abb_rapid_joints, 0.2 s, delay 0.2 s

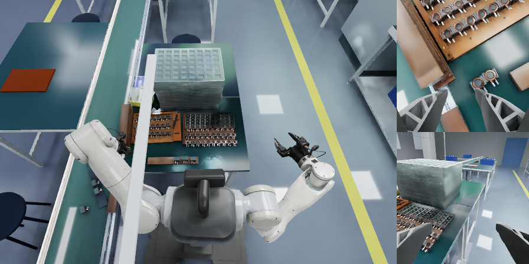R joints -97 -73 151 -119 0 39 82, 352 -412 284, 90 35 -27, 37 -93 3, 82. L joints 128 62 -62 -106 -117 -9 -18, 388 411 121, 37 -10 -92, -47 -88 -9, 36. Camera -142 31 1204, 50 -3 -86, -2 -100 2
T_ROB_R: MoveAbsJ [-97.5,-73.3,151.4,-119.1,0.1,39.0,82.1], vmax, fine, tool0;
T_ROB_R: g_MoveTo 82.4;
T_ROB_L: MoveAbsJ [127.8,61.9,-62.1,-106.4,-117.1,-9.3,-17.7], vmax, fine, tool0;
T_ROB_L: g_MoveTo 36.2;

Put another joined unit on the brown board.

T_ROB_L: MoveAbsJ [119.7,46.3,-40.9,-104.3,-135.2,-5.3,-15.1], vmax, fine, tool0;
T_ROB_L: g_MoveTo 37.1;
